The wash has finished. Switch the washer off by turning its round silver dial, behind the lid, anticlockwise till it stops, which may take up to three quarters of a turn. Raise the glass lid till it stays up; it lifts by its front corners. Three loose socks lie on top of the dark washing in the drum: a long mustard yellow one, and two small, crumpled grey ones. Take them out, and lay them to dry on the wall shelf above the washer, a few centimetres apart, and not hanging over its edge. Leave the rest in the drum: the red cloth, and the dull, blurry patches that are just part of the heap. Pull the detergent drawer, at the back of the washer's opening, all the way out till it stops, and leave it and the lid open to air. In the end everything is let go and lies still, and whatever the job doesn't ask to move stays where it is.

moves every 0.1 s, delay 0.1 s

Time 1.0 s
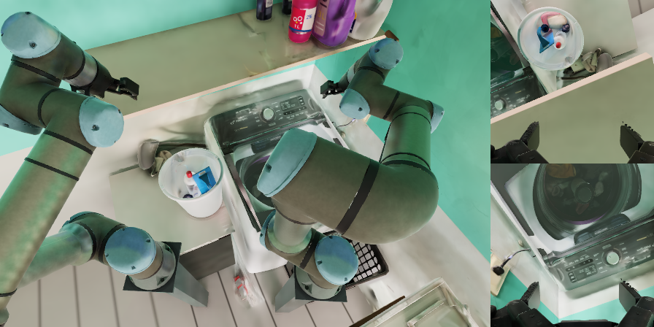C558 R577685434492589544400490501088 L411642394502588547400500506088

R448604537496499504500
R445600525496499504500
R446592514497499503500
R450581505497499503500
R457567500
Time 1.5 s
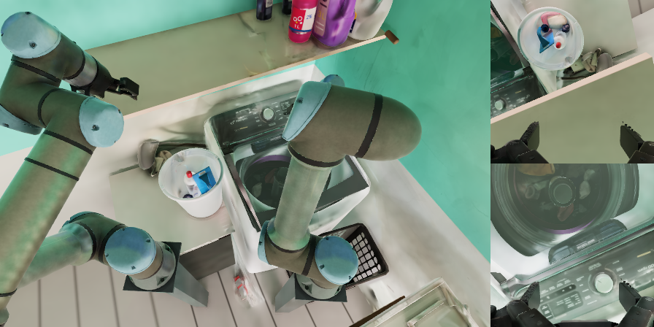C558 R554729448486591539401484500088 L411642394502588547400500506088

R468549497
R480531496
R492514498
R498504499
hold
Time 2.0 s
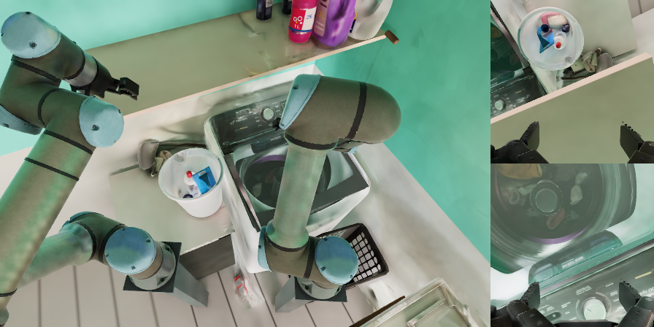C558 R543746448484591538401483500088 L411642394502588547400500506088

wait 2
R498502506499500501500
R495506523498502501500
R489512547498504502500
R482518565498507502500
R475523574497508503500
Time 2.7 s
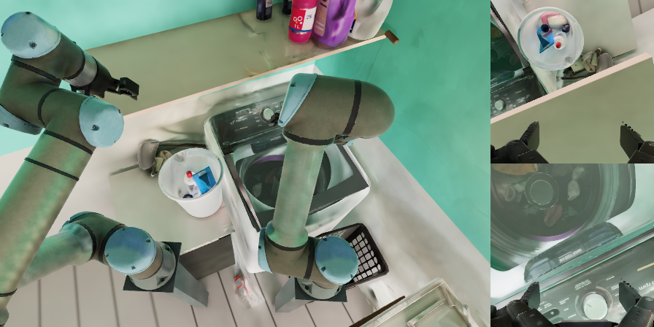C558 R542748455484592537402482502088 L411642394502588547400500506088

R469526574497508503500
R468526566497508502500
R471523551498506502500
R480516532499504501500
R490509514
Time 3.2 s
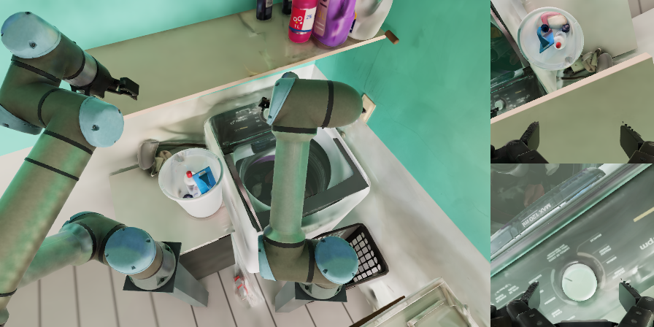C558 R529758486485592535403479515088 L411642394502588547400500506088

R497503503
hold
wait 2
R500511506
R500532515
R499540518500501500500
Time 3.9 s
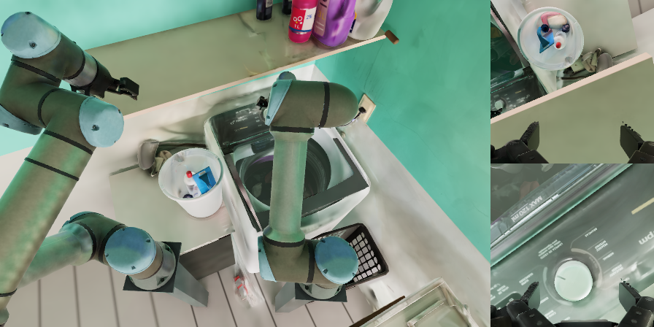C558 R527762491485592535404478516088 L411642394502588547400500506088

R499527511
R499508503
hold
hold
hold
R500501500500500500460
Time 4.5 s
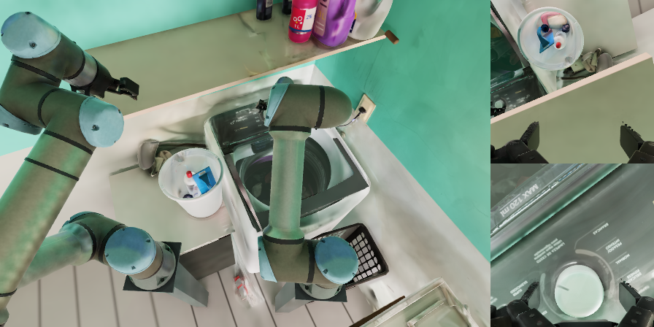C558 R527771495485592535404478517088 L411642394502588547400500506088

R500501500500500500460
R500501500500500500460
R500500500500500500460
R500500500500500500460
R500500500500500500460
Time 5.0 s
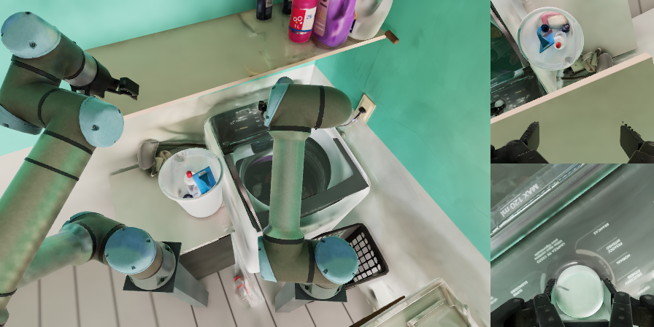C558 R527771495485592536404478517054 L411642394502588547400500506088

R500500500500500500460
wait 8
R500500500503481493490
R500500500506462486490
R500500500508448480490
R500500500508449481490
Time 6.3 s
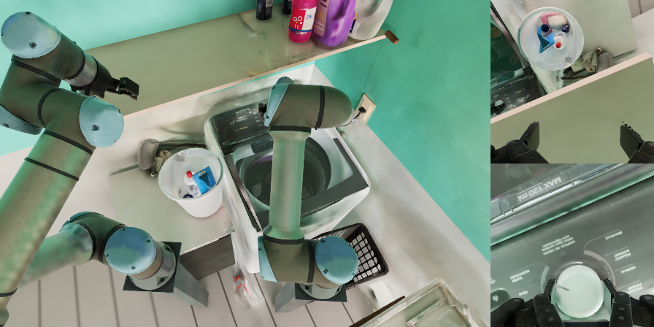C558 R527771495485592535401489488054 L411642394502588547400500506088

R499500500508449481490
R499500500508448481490
R499500500508448480490
R499500500508448480490
R499500500508449481490
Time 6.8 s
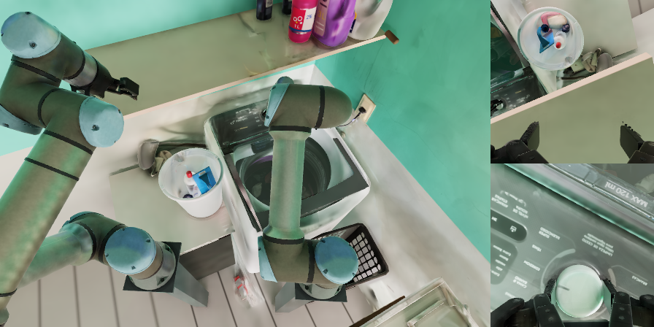C558 R528771495486593535437518425054 L411642394502588547400500506088

R499500500508448481490
R499500500508448481490
R499500500508448481490
R499500500507454483490
R499500500507459485490
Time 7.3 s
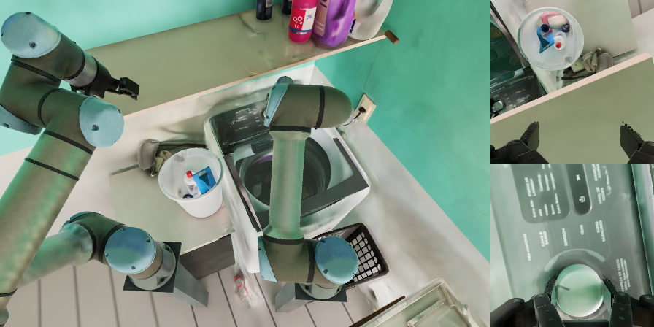C558 R528771495487593535526537411054 L411642394502588547400500506088

R499500500505467488490
R499500500505471489490
R499501499504476491490
R499500499504478492490
R499500499503481493490
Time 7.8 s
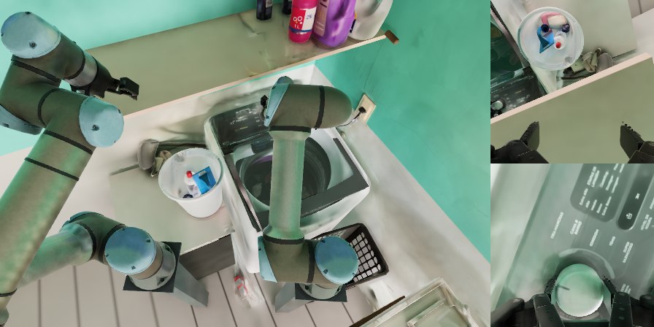C558 R528771495487593535571534438054 L411642394502588547400500506088

R500500500500500500490
R500500500500500500490
hold
R500500499501495498490
R500499498
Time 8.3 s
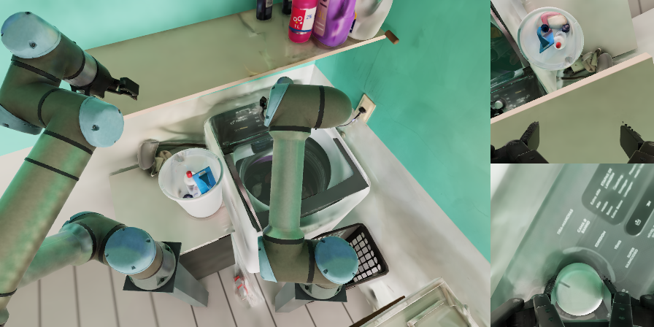C558 R527771495487593535578532446054 L411642394502588547400500506088

R501498498
R501498499
R500498500
R500497498
R500497499
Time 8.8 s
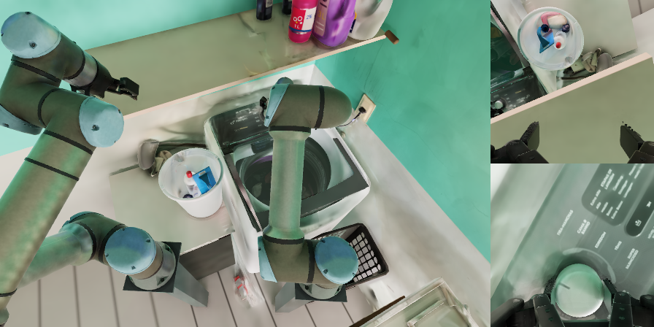C558 R527771495487592536577532445054 L411642394502588547400500506088

R501497501
R501496499
R501497500
R501495499
R501495499
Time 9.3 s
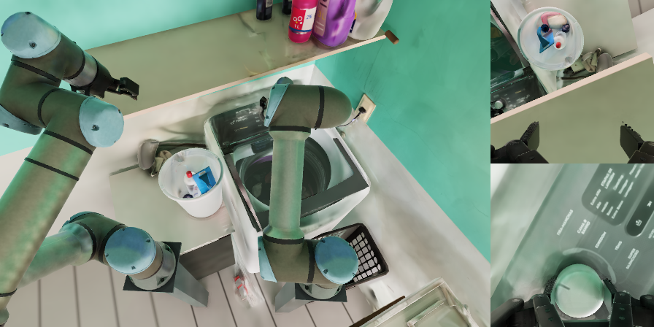C558 R527772495487593535577532445055 L411642394502588547400500506088

R501494499500500500514
R500500500500500500514
R500500500500500500514
R500499498500500500511
R501498499
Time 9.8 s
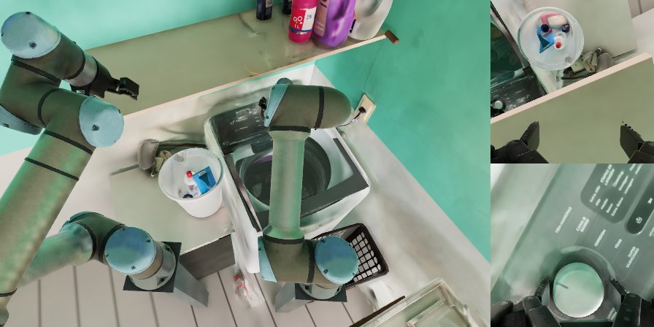C558 R527773495487593535577532445069 L411642394502588547400500506088

R501498499
R501498500
R500498501
R500498501
R501494499
R502491498
R503485494
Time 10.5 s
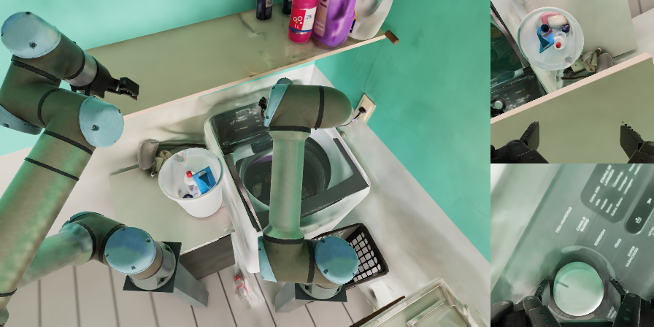C558 R527772494487593536577532445068 L411642394502588547400500506088

R503482493
R504474489
R505469488
R504478491
R502491497
